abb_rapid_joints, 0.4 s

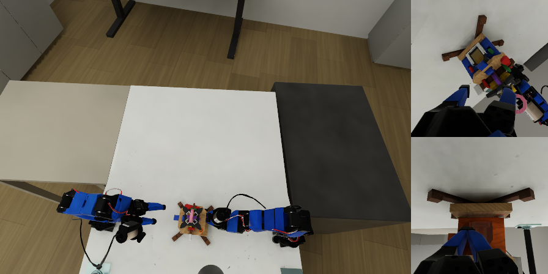R joints 14 0 49 -11 92, 2 -29 53, 2 81 -59, -100 4 1, 0. L joints -3 -66 47 61 50, -6 122 144, -4 -73 -68, 71 -51 49, 45. Camera -90 -19 824, 47 2 -88, 8 -100 2
T_ROB_R: MoveAbsJ [14.0,-0.4,48.6,-11.5,92.4], vmax, fine, tool0;
T_ROB_R: g_MoveTo 0.0;
T_ROB_L: MoveAbsJ [-3.5,-65.8,47.4,61.2,50.3], vmax, fine, tool0;
T_ROB_L: g_MoveTo 45.5;

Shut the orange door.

T_ROB_R: MoveAbsJ [14.5,-0.4,48.2,-11.3,92.5], vmax, fine, tool0;
T_ROB_L: MoveAbsJ [-3.5,-66.6,47.3,61.2,50.3], vmax, fine, tool0;
T_ROB_L: g_MoveTo 46.0;
